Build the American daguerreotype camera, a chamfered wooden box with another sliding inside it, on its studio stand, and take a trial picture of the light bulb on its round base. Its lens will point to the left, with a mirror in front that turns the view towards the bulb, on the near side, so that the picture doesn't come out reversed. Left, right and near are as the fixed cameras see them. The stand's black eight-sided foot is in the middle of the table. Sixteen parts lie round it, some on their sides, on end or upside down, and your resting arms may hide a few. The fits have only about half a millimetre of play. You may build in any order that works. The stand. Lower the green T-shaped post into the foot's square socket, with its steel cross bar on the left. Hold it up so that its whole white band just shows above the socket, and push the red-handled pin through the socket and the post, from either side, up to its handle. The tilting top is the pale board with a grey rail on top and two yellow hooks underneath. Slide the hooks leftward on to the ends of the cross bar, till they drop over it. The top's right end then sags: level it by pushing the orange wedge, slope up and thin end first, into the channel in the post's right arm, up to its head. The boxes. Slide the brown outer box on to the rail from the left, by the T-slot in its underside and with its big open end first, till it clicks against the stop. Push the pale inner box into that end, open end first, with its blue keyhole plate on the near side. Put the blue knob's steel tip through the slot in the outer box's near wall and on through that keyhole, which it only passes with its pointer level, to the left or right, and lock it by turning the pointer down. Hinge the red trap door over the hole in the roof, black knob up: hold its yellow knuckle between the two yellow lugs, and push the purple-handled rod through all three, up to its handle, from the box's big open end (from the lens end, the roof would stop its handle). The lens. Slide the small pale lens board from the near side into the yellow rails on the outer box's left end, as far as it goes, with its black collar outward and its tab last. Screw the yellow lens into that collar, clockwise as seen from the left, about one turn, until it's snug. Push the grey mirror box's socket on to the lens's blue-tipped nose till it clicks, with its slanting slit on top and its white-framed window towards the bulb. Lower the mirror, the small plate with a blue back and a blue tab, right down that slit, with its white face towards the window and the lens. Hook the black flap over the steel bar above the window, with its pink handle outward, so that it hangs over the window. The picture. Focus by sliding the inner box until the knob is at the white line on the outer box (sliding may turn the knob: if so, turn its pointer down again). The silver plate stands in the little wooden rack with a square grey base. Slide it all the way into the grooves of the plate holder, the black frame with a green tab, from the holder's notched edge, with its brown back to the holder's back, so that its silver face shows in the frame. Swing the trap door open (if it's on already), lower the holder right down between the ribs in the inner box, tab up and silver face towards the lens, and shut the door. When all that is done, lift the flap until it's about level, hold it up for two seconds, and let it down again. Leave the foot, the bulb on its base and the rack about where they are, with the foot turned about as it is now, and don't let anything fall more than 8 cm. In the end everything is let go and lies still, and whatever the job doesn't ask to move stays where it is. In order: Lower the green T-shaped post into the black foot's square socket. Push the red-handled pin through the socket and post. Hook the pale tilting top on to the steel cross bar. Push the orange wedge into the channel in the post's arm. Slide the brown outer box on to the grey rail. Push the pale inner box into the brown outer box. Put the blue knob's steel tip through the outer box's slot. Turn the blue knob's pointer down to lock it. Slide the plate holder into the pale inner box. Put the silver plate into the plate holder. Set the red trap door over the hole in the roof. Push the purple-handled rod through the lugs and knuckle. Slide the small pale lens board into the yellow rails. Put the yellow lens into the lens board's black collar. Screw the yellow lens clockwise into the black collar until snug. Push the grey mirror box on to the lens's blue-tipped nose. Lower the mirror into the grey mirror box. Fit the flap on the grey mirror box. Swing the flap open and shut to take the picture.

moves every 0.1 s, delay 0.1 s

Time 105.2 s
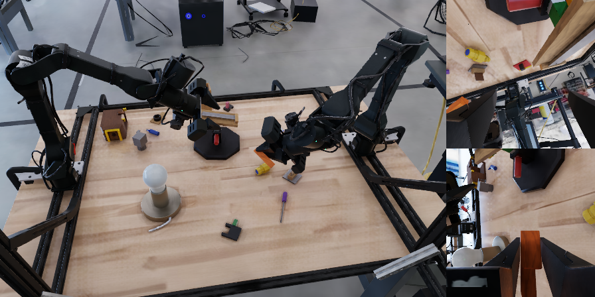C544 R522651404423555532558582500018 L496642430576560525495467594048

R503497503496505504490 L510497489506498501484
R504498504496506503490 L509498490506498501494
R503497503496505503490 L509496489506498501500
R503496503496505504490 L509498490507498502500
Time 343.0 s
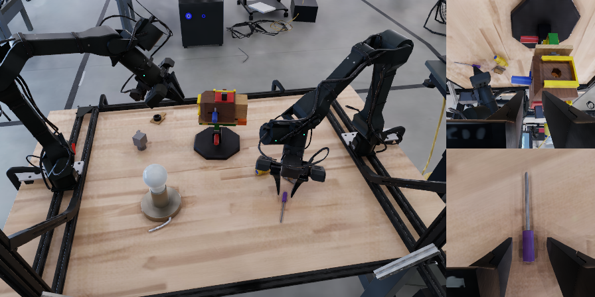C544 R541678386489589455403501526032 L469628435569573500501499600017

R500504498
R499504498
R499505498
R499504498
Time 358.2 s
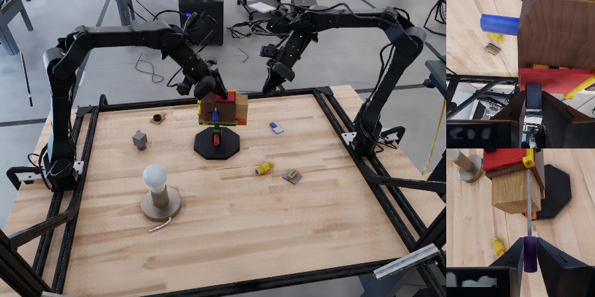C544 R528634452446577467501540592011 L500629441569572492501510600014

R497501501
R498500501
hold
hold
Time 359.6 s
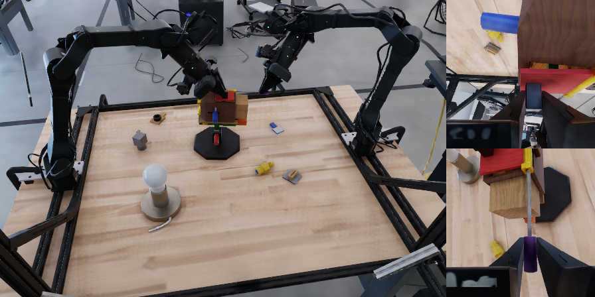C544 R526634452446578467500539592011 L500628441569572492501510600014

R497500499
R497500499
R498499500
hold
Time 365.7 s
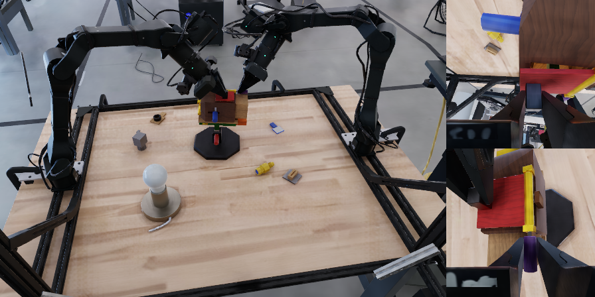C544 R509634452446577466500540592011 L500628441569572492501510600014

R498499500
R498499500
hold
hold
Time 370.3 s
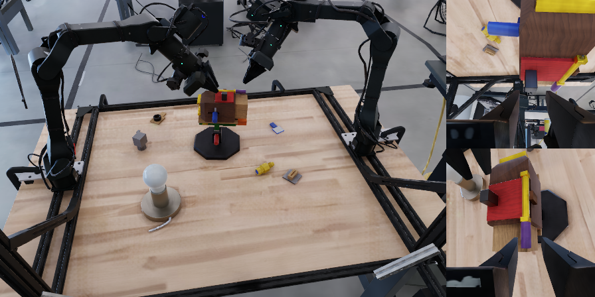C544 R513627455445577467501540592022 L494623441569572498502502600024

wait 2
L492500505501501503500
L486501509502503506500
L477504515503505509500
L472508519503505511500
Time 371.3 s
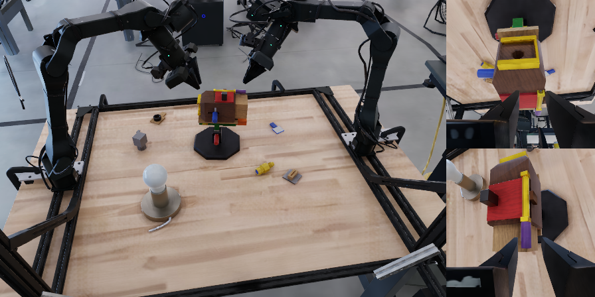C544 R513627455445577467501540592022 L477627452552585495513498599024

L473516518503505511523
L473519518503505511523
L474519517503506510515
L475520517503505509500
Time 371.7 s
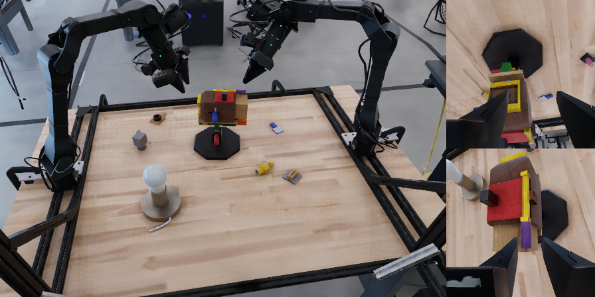C544 R513627455445577467501540592022 L466634459539592495521496598047

L474522518503505510500
L475522517503504509500
L475523517502504510500
L476524517502504510500
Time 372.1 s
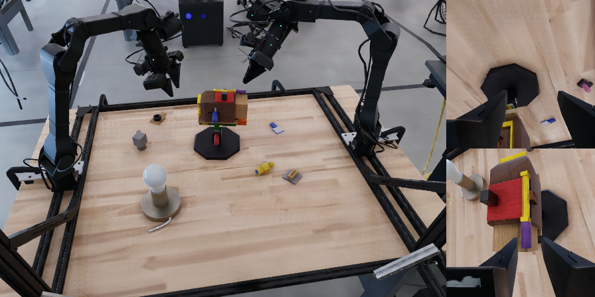C544 R513627455445577467501540592022 L457641464529596496527496596047

L476524516503505509500
L477525515503505509500
L478525516503504509500
L478525515502504508500
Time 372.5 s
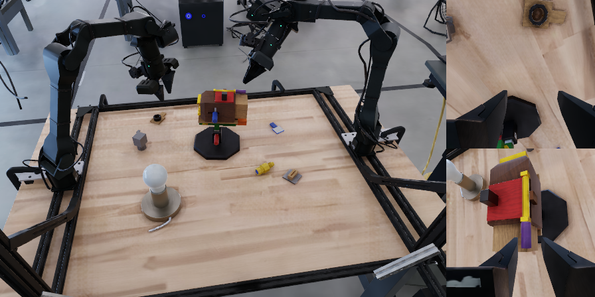C544 R513627455445577467501540592022 L448651470516599497534497594047

L480524514502503507500
L484521511502503506500
L487518509501502505500
L490514507501502504500
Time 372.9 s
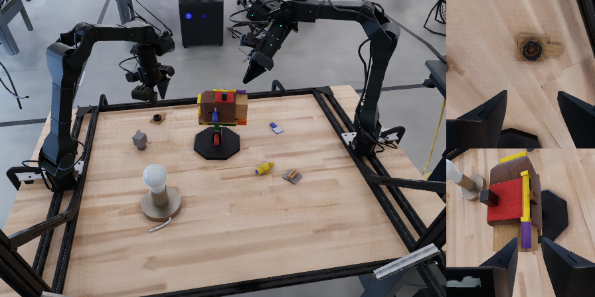C544 R513627455445577467500540592022 L440660475507600499538498592047

L492512506501502504500
L495508504
L496507503
L496506503500501501500
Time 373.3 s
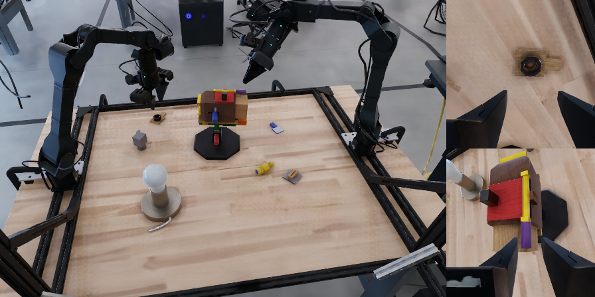C544 R513627455445577467500540592022 L438664477503600500540499592047

L496506503
L496505502500501502500
L497504502
L497505502
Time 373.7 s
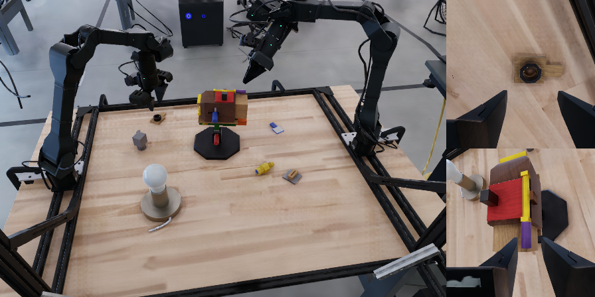C544 R513627455445577467500540592022 L436666478502600500541499591047

L497505502500500501500
L498504502
L499502501
hold
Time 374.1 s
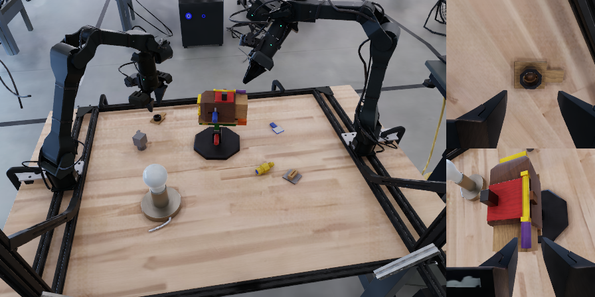C544 R513627455445577467500540592022 L435667479501600500541500591047

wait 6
L500505500
L501510500
L500515500
L499516500
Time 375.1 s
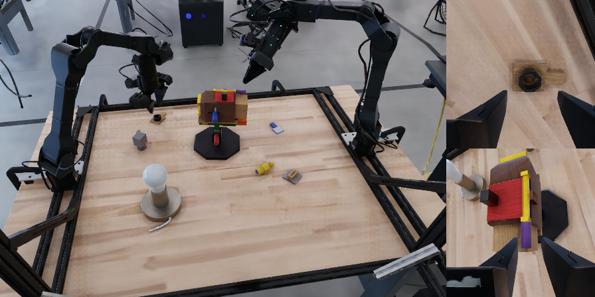C544 R513627455445577467500540592022 L435670479501600500541500591047

L500514500
L500511500
L500508500
L500507500
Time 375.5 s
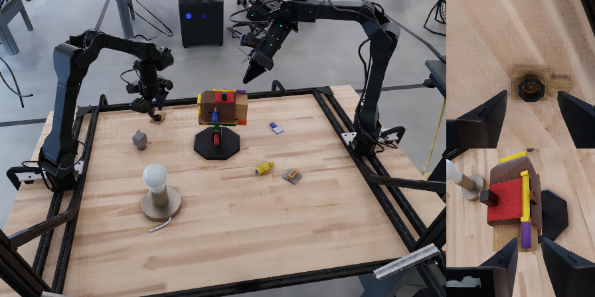C544 R513627455445577467500540592022 L435674479501600500541500591047

L500507500
L501506500
L500505500
L499504500
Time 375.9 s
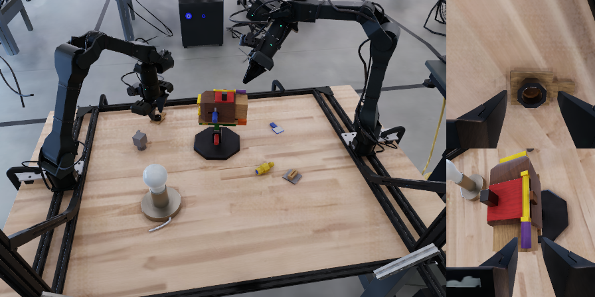C544 R513627455445577467500540592022 L435677479501600500541500591047

L500503500501500500460
L500503500501500501460
L500502500500501500465
L500501500500500500473
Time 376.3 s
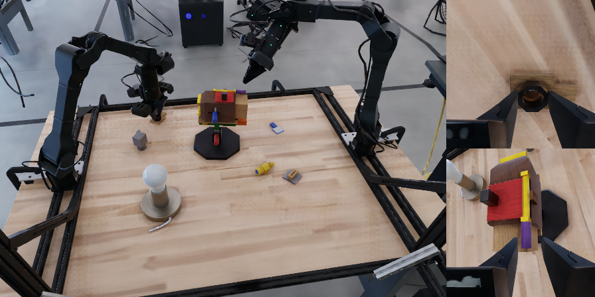C544 R513627455445577467500540592022 L435678479500600501542499591027

L500501499500500500473
L500501499500500500473
hold
hold
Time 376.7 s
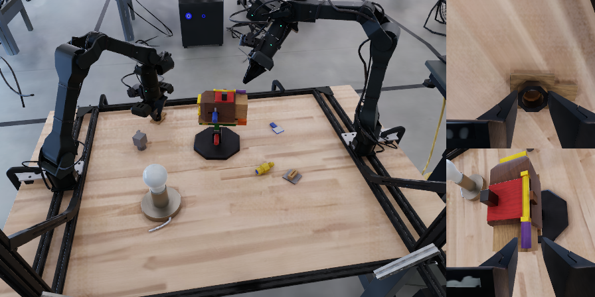C544 R513627455445577467500540592022 L435678479501600501542499591027

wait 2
L499496500
L500490500
L500483497501501500490
L499477495503503500490
L499481490507507499490
L499487484511511497490
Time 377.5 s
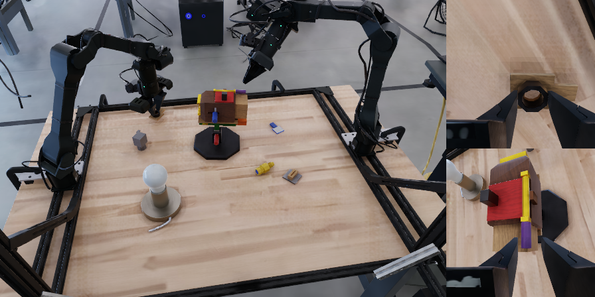C544 R513627455445577467500540592022 L435671477501600505546495589027

L499492481513513497490
L501492482514514497490
L502493483514514497490
L503493483514514497490
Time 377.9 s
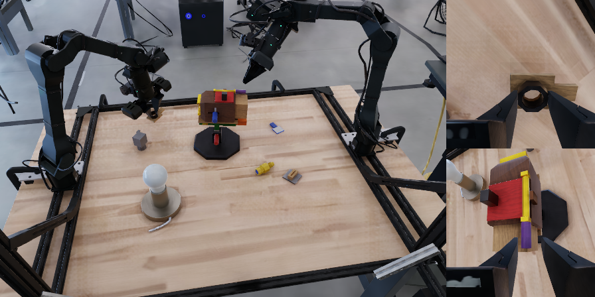C544 R513627455445577467500540592022 L435668469509597522561477576027

L504492483514514497490
L505492483514514497490
L506492485515514497490
L506492485515514497490
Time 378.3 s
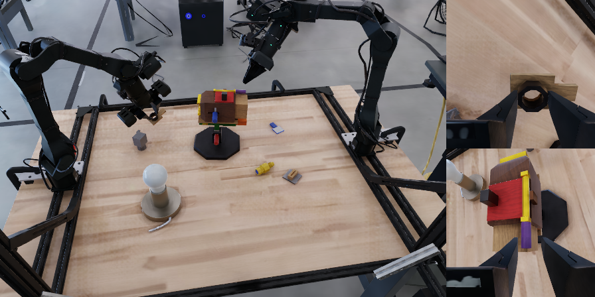C544 R513627455445577467500540592022 L437665463519591538573461556027

L507492485514514497490
L506492485514514497490
L507492485514514497490
L507492485514514497490
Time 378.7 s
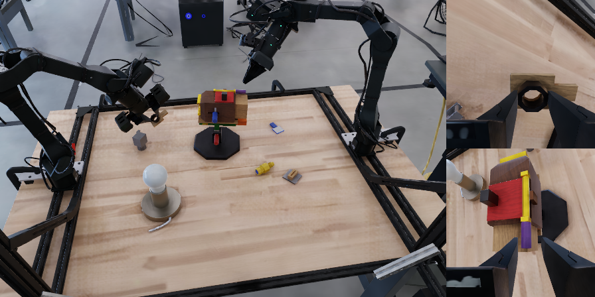C544 R513627455445577467500540592022 L439663458530582548579451535027

L509491485514514496490
L509491486515514496490
L509491486515514497490
L509491486514514497490
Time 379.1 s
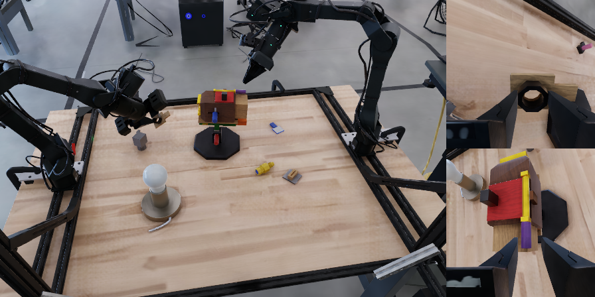C544 R513627455445577467500540592022 L442659452544570556581442508027

L509492487514514497490
L510491487514514497490
L511491487515514497490
L511491487515514497490
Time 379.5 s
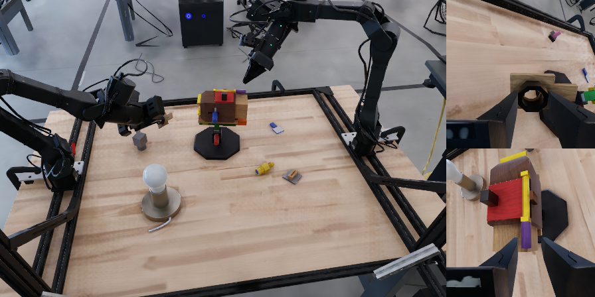C544 R513627455445577467500540592022 L447656446560555558577440478027

L511491488514514496490
L512490488514514496490
L512492487514514497490
L513491487515515497490
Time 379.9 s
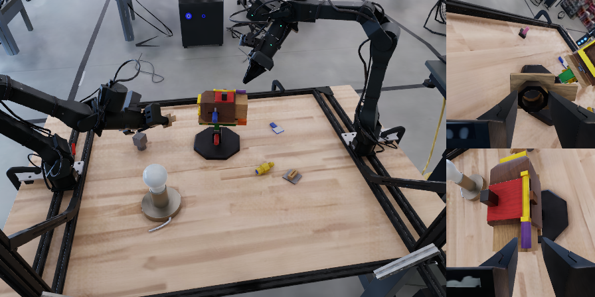C544 R513627455445577467500540592022 L451653442573541554567444452027

L513491489514514497490
L513491489514514496490
L513491489514514497490
L513492489515514497490
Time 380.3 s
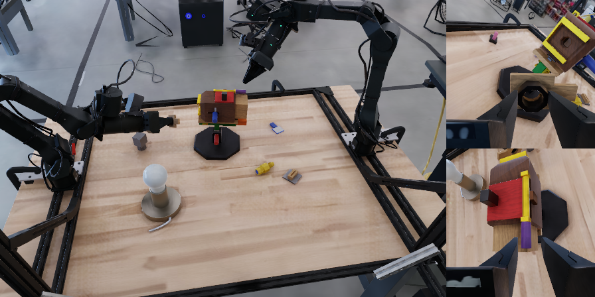C544 R513627455445577467500540592022 L456650438584529547555451432027

L515491489515515497490
L514492490514514497490
L516491490514514496490
L516491490514514496490
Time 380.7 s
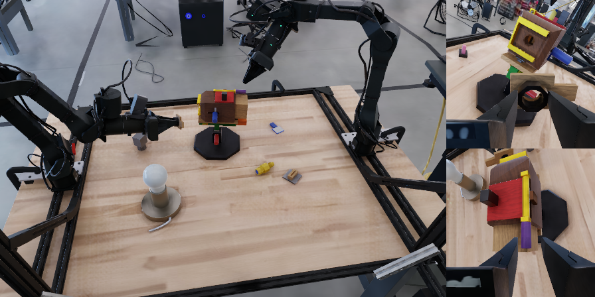C544 R513627455445577467500540592022 L462647433593517531535466413027

L516490491515514496490
L516492492515514497490
L518491492515514497490
L519491492514514497490
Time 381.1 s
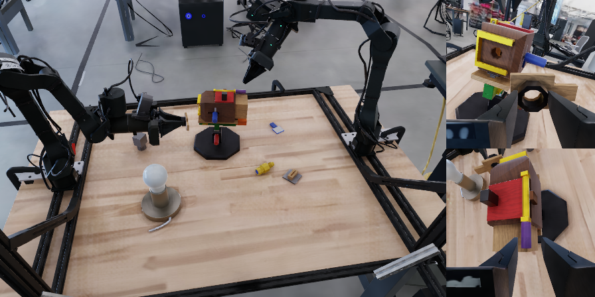C544 R513627455445577467500540592022 L468644431598508517518481404027

L519492496513513497490
L516493500511511497490
L511494501508507498490
L506497504504504499490
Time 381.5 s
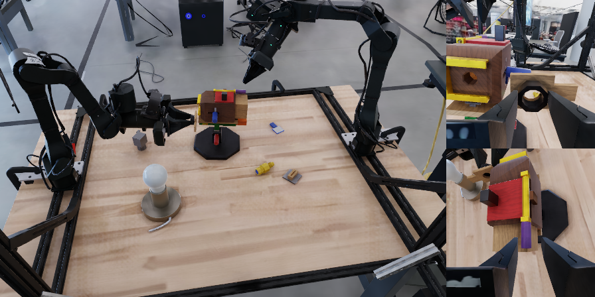C544 R513627455445577467500540592022 L475641429600503500501496400027

L503498508
L502498509501501499490
L502498506
L501499505
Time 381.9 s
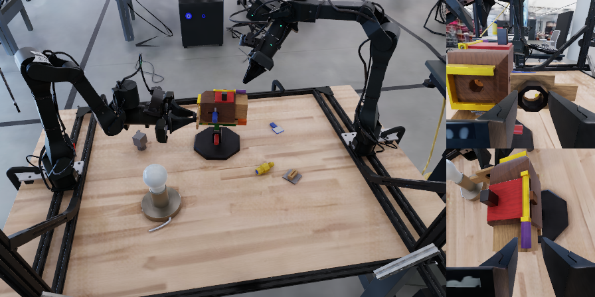C544 R513627455445577467500540592022 L476641432600502498498499400027

L501498505
L500499505
L500499505
L500500504
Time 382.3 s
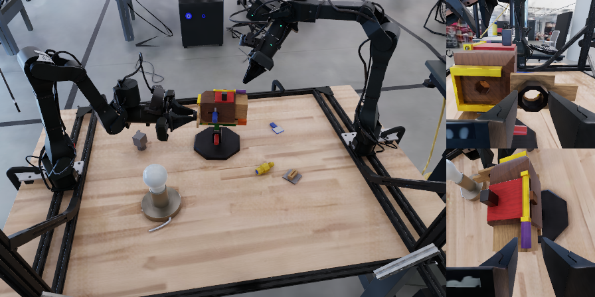C544 R513627455445577467500540592022 L476641434600502498498499400027

L501499503
hold
hold
hold
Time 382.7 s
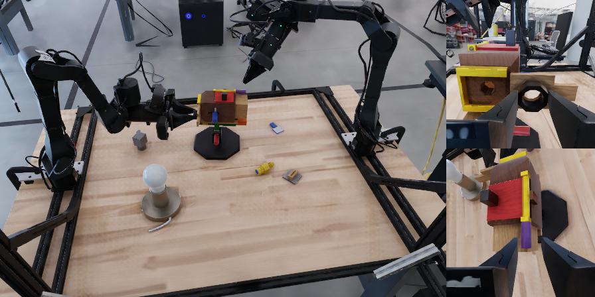C544 R513627455445577467500540592022 L477641435600502498498499400027

hold
L500499499
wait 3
L500500502
L500500503
L500500505
L500500505
